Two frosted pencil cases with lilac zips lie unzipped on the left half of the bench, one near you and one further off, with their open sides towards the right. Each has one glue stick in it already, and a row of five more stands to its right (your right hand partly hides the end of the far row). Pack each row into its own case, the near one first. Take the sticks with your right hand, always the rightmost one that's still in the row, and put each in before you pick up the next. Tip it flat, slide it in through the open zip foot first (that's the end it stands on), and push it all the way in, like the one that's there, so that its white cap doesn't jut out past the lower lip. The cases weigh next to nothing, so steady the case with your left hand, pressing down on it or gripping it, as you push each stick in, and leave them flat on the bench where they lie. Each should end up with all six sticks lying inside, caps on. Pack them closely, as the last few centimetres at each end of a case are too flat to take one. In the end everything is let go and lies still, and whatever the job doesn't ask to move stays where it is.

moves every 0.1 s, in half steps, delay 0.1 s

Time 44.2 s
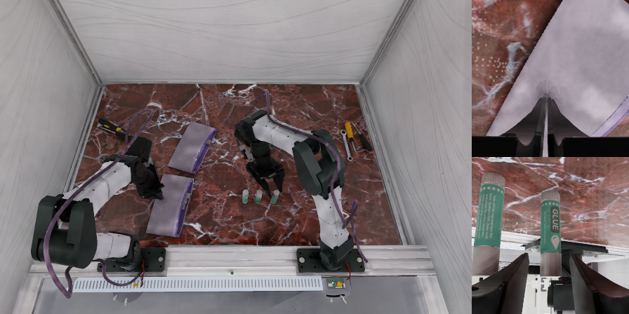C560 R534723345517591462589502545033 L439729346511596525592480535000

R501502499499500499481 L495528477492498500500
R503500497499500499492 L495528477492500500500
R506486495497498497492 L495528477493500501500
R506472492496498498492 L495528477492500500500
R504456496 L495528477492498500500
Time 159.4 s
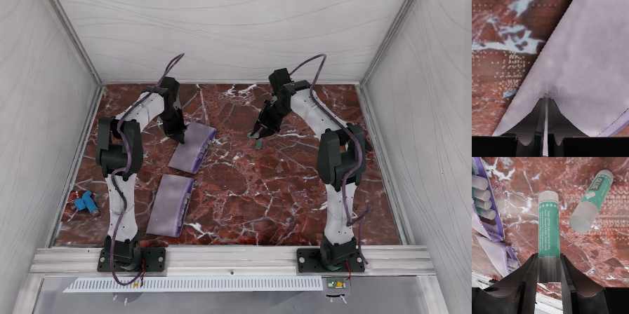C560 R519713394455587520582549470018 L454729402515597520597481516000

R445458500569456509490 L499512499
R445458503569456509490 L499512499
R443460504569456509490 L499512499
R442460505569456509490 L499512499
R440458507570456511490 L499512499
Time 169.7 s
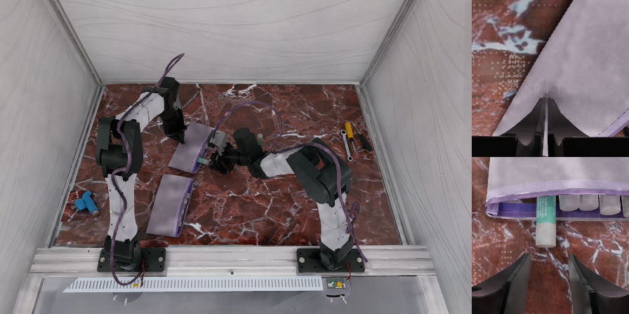C560 R480731381415545529534503594030 L454730402515597520597481516000

R475504521500508497481 L499510499
R465510524499508496500 L499512499
R455506528499506496500 L499510499
R454498530500506497500 L499510499
R461492531500506497500 L499510499
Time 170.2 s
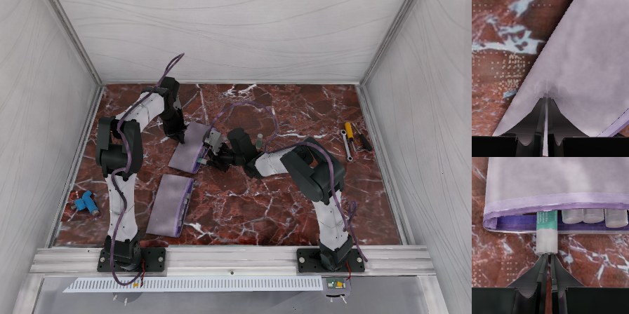C560 R475733383416546529534504594003 L454730402515597520597481516000

R465492530503506497500 L499510499
R477494525502506496500 L499510499
R484496521500506497500 L499510499
R515482516500510497500 L499510499
R541464517499514499500 L499510499
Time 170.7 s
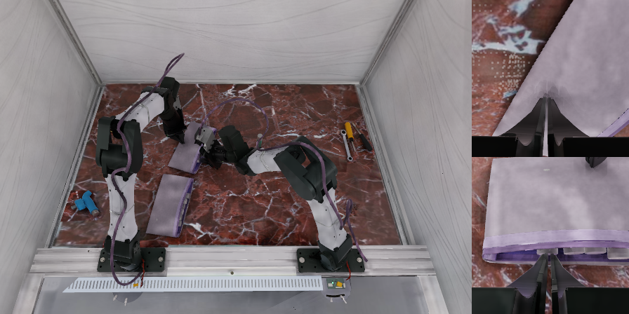C560 R469732385415545529534503594003 L454730402515597520597481516000

R553462510489522497500 L499510499
R561460503479528495500 L499510499
R562452507472538496500 L499510499
R562456507465544495500 L499510499
R564468500458546490500 L499510499
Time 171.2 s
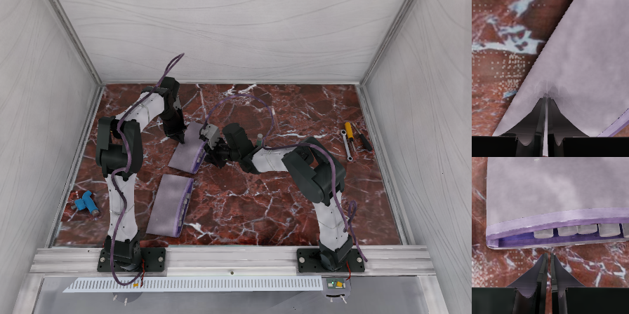C560 R474728384419548532542512590003 L454730402515597520597481516000

R564476498454546489500 L499512499
R562474499452544487500 L499510499
R556464504454544489500 L499510499
R552448511456544492534 L499512499
R552442511456544492534 L499510499
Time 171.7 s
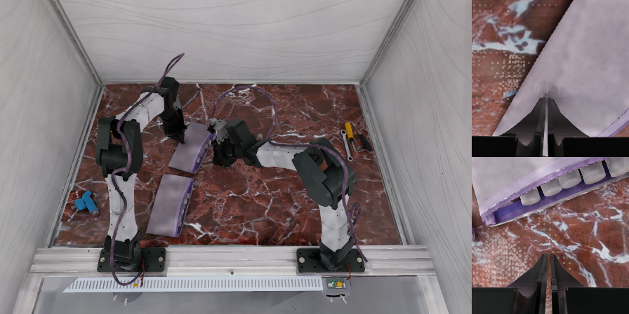C560 R483729381430563533562532572007 L454730402515597520597481516000

R555442509456544492525 L499510499
R559446507456544489500 L499510499
R566444506455546487500 L499510499
R571440505457546486500 L499510499
R573438508457546486500 L499510499
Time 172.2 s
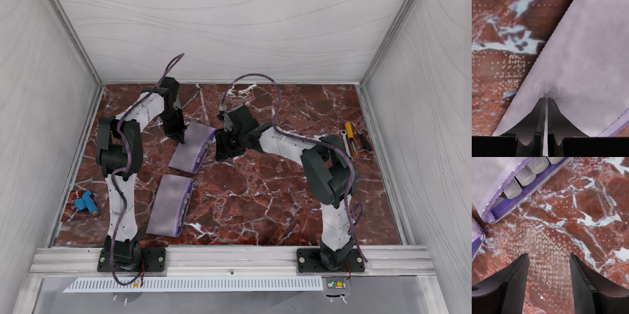C560 R490723382440574529577545545036 L454730402515597520597481516000

R576442505457546486500 L499510499
R578448501455546485500 L499510499
R579456497452546484500 L499510499
R579464494448546483500 L499510499
R581474492447544481500 L499510499
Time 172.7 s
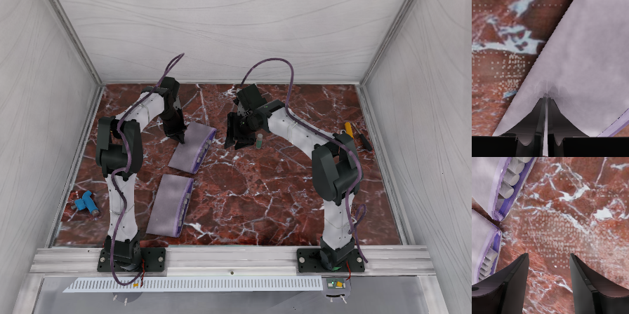C560 R499712386449582526586549514036 L454730402515597520597481516000

R581482490444544481500 L499510499
R581484484444544481500 L499510499
R577480482444544484500 L499510499
R573478481444542484500 L499510499
R570478481444542487500 L499510499
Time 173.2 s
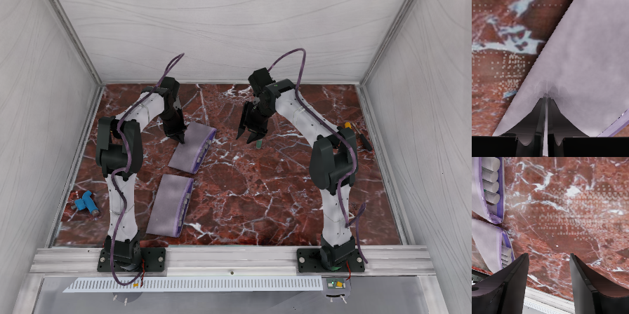C560 R510707389459590516588543479036 L454730402515597520597481516000

R567480481442544488500 L499510499
R563486479444546490500 L499510499
R557488482445546491500 L499510499
R547494486448548494500 L499510499
R540498493451548497500 L499510499
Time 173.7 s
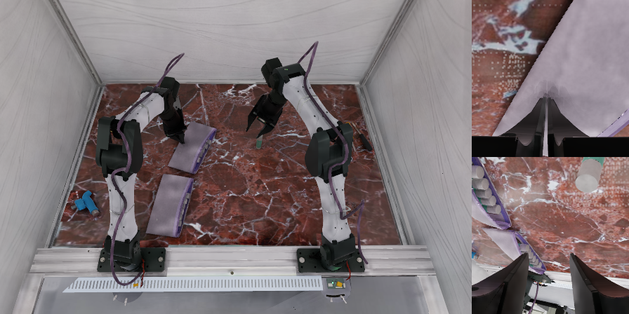C560 R518705392464593504579533448036 L454730402515597520597481516000

R531510498455550502500 L499510499
R525516504457552504500 L499510499
R523522503459554506500 L499510499
R521524505460554505500 L499510499
R516518496467540503500 L499510499
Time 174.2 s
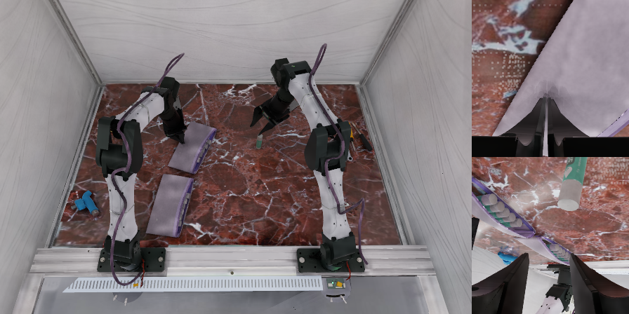C560 R522708396462592498559523423036 L454730402515597520597481516000

R517524492467536500500 L499510499
R516528491469532499500 L499510499
R516530491469530499500 L499510499
R517526489473522498500 L499510499
R520524486475518496500 L499510499
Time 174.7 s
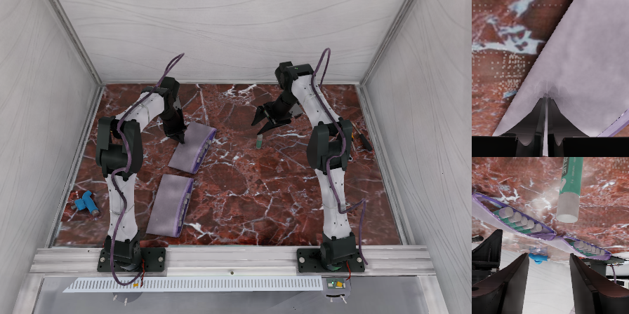C560 R522711398459591496542515411036 L454730402515597520597481516000

R520522484477512497500 L499510499
R522522482479512495500 L499510499
R523524481479510495500 L499510499
R525524479479510495500 L499510499
R522518479479508495500 L499510499
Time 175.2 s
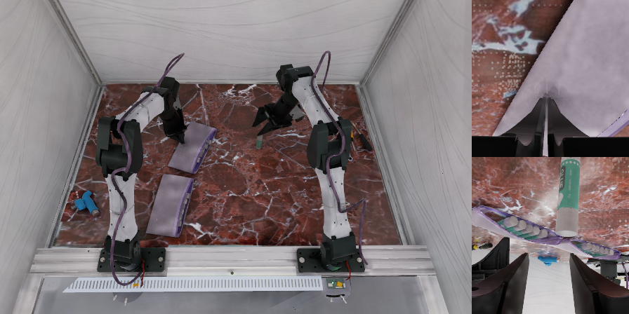C560 R523714399459591494537511408036 L454730402515597520597481516000

R520514478482506495500 L500510497
R518510478483504497500 L499510499
R516506479486504497500 L499510499
R516504479486504497500 L499510499
R516504479486502497500 L499510499
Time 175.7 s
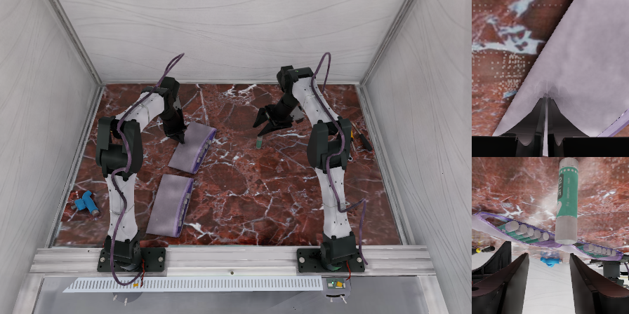C560 R523715399459591493535509407036 L454730402515597520597481516000

R512502481489502497500 L499510499
R506502483490500498500 L499510499
R500502489493500498500 L499510499
R500500494 L499510499
L499510499
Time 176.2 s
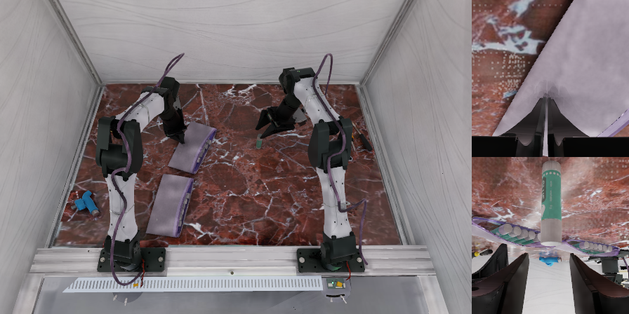C560 R525716397460591488534503406036 L454730402515597520597481516000

R497498503 L500510497
R498494507 L499510499
R497492508 L499510499
R497492508 L499510499
R497494506 L499510499
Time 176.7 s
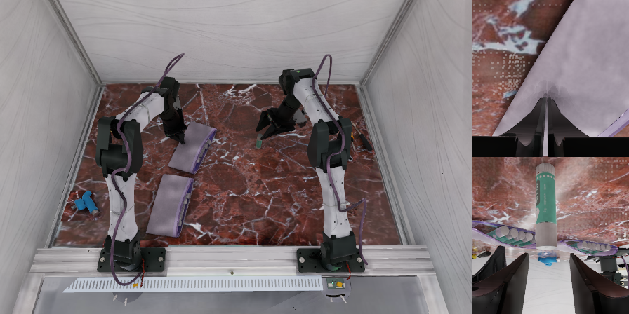C560 R525716396461591487534501406036 L454730402515597520597481516000

L497510497
L499510499
L499510499
R500514506503500500500 L499510499
R498528510 L499510499
R498538507 L499510499
R499546501 L499510499
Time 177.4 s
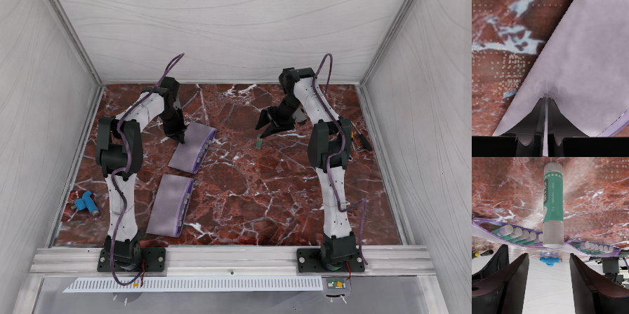C560 R525716398460591489534503406036 L454730402515597520597481516000

R500542497 L499510499
R501532499500500500500 L500510497
R501520499 L499510499
R501512499500500500500 L499510499
R500508497500498500473 L499510499
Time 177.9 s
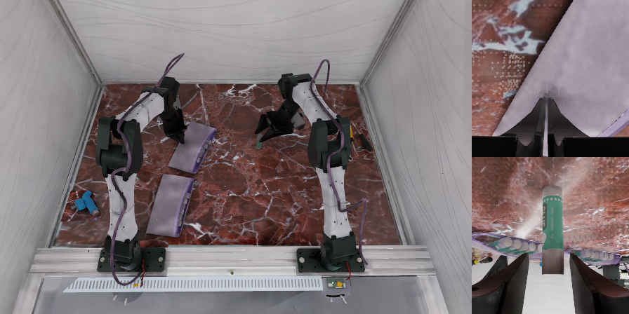C560 R525722397461591488534502406036 L454730402515597520597481516000

R500502497500498500473 L499510499
R500500494497498500481 L499510499
R502498493497498500492 L500510497
R502486490497498500492 L499510499
R502474487496500498492 L499510499
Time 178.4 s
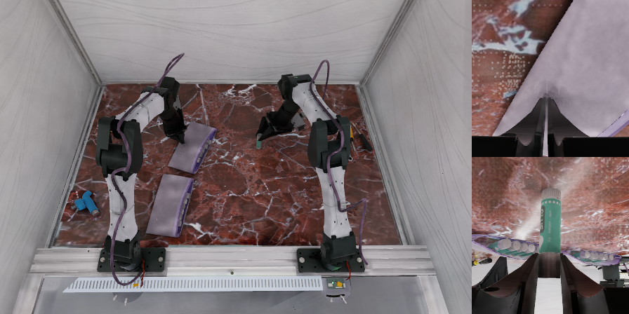C560 R525723397461591488534502406018 L454730402515597520597481516000

R502456490499498499490 L499510499
R503440497503496500490 L500510497
R498438504514488500490 L499510499
R497450503523482501490 L499510499
R492466494530472499490 L499510499
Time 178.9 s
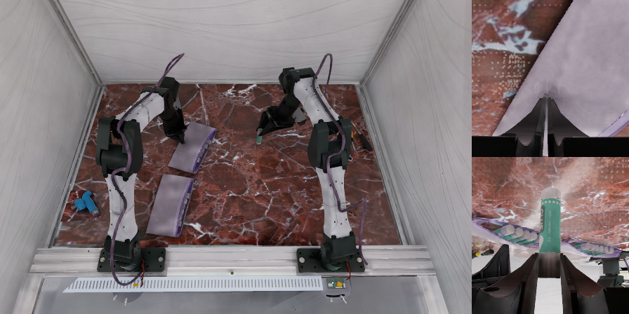C560 R525716398460591490534505406018 L454730402515597520597481516000

R489466494538464497490 L499510499
R482458492548458499490 L499510499
R476448495557454499490 L499510499
R476448495559452502490 L499510499
R476454498561452500490 L499510499
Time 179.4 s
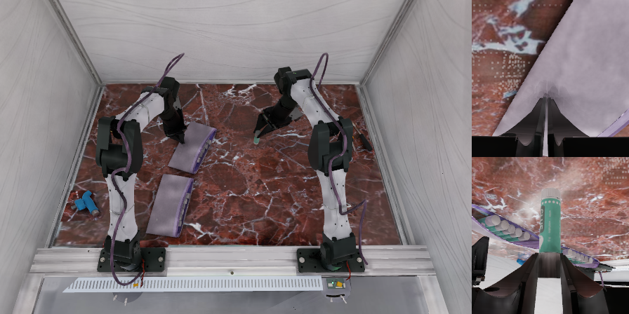C560 R523714395461592496551518416018 L454730402515597520597481516000

R475462499561454500490 L500510497
R475466499559454499490 L499510499
R473466498558456500490 L499510499
R472464499558456500490 L497510497
R472464499558456500490 L499510499
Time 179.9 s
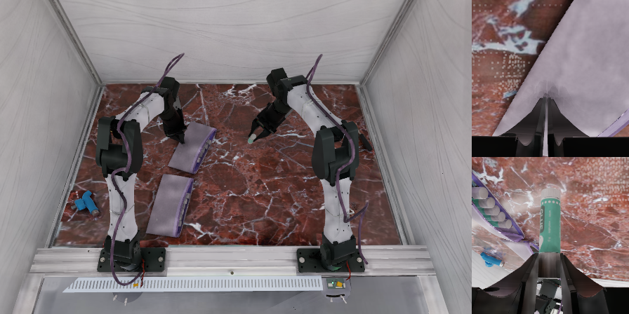C560 R518712391459591508570537438018 L454730402515597520597481516000

R469464499559458502490 L500510497
R467466500559458502490 L499510499
R467466500559458502490 L499510499
R467466503559460502490 L499510499
R466466505561460503490 L499510499
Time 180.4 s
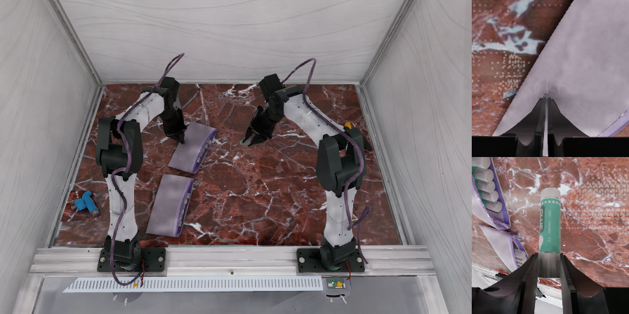C560 R512711387455587518581548466018 L454730402515597520597481516000

R466468502561460503490 L500510497
R462468503561460503490 L499510499
R462468503562460505490 L499510499
R460470505562460505490 L499510499
R462472506562460505490 L499510499
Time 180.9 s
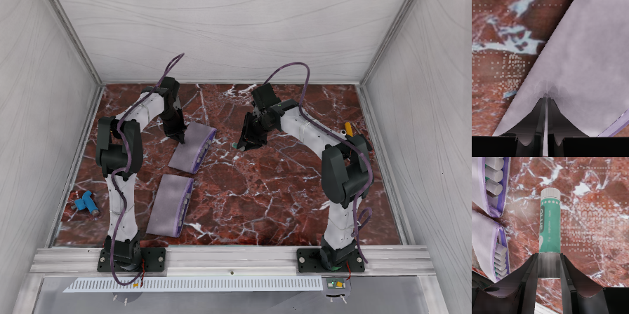C560 R507712382449582526584553497018 L454730402515597520597481516000

R460470507563462506490 L499510499
R460470507563462506490 L499510499
R460472505565462508490 L499510499
R459470506565460508490 L499510499
R459472509566460509490 L499510499
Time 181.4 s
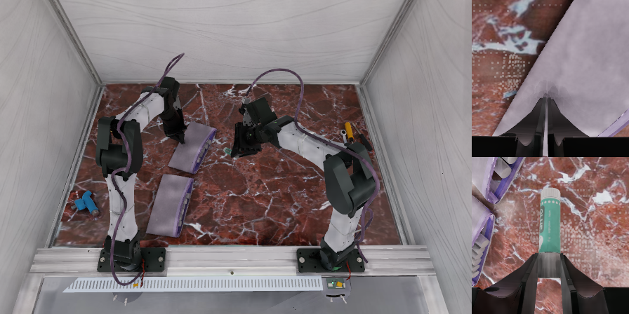C560 R501715378442575530581551528018 L454730402515597520597481516000

R457472510568460510490 L499510499
R457472507568460510490 L499510499
R459470509569460512490 L499510499
R459466512570458513490 L499510499
R460464516570456513490 L497510497
